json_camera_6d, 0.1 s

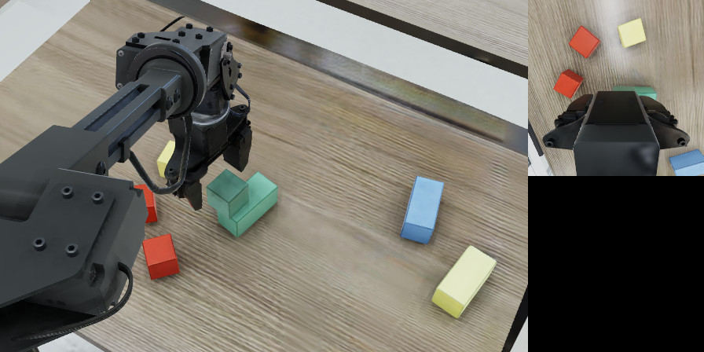R -48 0 628, 0 58 82, 65 -62 44, 50. Camera 589, 0 -59 -81
{"arm": {"position": [-0.048, 0.000, 0.628], "rotation": [-0.762, -0.532, 0.370, 0.648, -0.621, 0.441], "gripper": 0.050}}

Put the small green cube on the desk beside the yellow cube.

{"arm": {"position": [-0.038, -0.005, 0.630], "rotation": [-0.789, -0.505, 0.350, 0.614, -0.643, 0.457], "gripper": 0.051}}
